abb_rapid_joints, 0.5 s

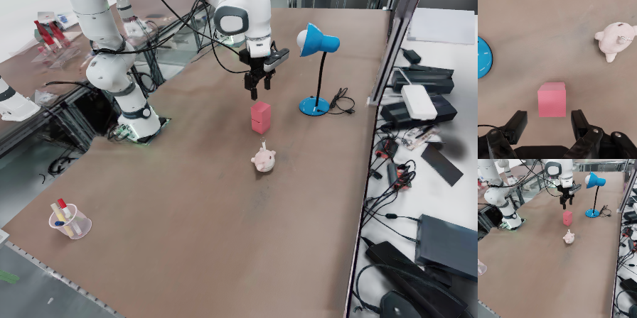R joints 17 9 1 -119 -1 128 38, 543 179 184, 0 -1 -100, -30 -95 1, 64. Camera 872 -603 745, -35 57 -74, 90 41 -12
MoveAbsJ [17.3,9.5,1.0,-119.0,-0.9,128.0,37.5], vmax, fine, tool0;
g_MoveTo 64.3;

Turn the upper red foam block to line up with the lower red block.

MoveAbsJ [17.2,8.7,1.0,-120.2,-0.6,128.5,37.4], vmax, fine, tool0;
g_MoveTo 64.6;
